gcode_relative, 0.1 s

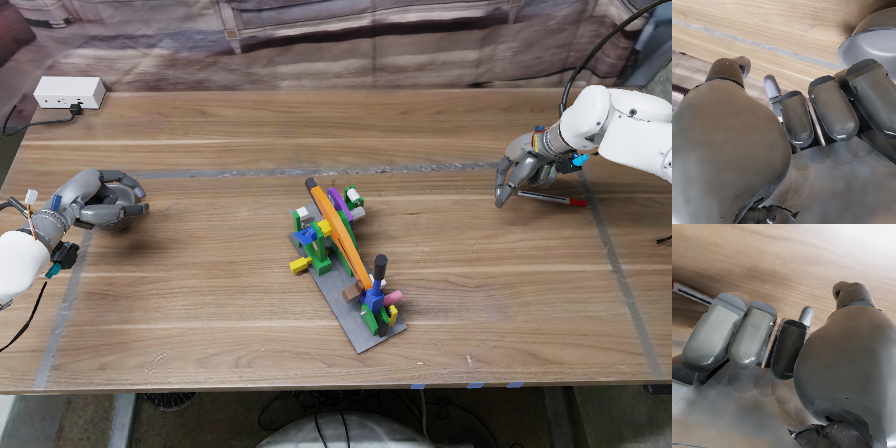R 632 -298 85, -43 25 -87, -81 32 49, 28, tips -42 -143 236, -41 -183 236, -14 -141 137, 7 -140 130, 21 -146 122. L 612 357 130, 22 -66 -72, 88 45 -14, 20, tips -57 155 217, -58 184 218, -25 149 131, -6 151 126, 10 156 118. Camera 37 28 877, 57 -1 -82, -3 -100 0

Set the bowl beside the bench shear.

T1 G91 G1 X5.0 Y-7.4 Z-2.2 A-1.9 B-1.9 C0.9 S26.9
T2 G91 G1 X4.9 Y12.1 Z-3.1 A-0.1 B0.3 C2.6 S20.2
